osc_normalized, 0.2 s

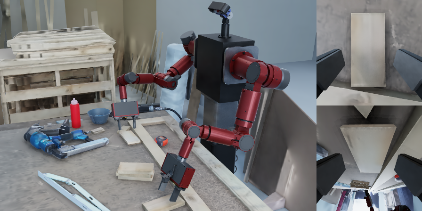R 503 -178 64, 2 45 -89, -100 -3 -4, 78. L 524 516 57, 42 7 -91, 17 -99 0, 78. Camera 990 1675 893, -32 -88 -34, -94 34 0

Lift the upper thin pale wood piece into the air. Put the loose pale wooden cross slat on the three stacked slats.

[0.002, -0.001, -0.015, 0.000, 0.000, 0.000, -0.97, -0.004, 0.008, -0.023, -0.025, -0.003, 0.012, -0.99]
